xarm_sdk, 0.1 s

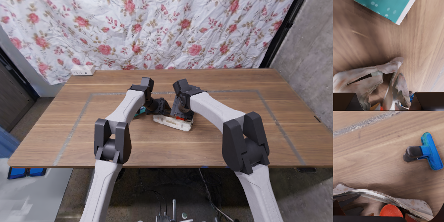R 536 -35 26, 56 2 -83, -23 -96 -18, 55. L 573 16 37, 31 -46 -83, 89 -15 42, 25. Camera 17 30 634, 68 0 -73, -1 -100 -1
right.set_servo_cartesian([536.0, -34.5, 25.9, -167.7, -32.1, -19.9])
right.set_gripper_position(628)
left.set_servo_cartesian([572.8, 16.5, 36.9, 153.2, 21.2, 70.0])
left.set_gripper_position(292)

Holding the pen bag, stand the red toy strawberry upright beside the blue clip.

right.set_gripper_position(232)
left.set_servo_cartesian([569.0, 20.5, 31.1, 154.7, 20.1, 70.7])
left.set_gripper_position(348)
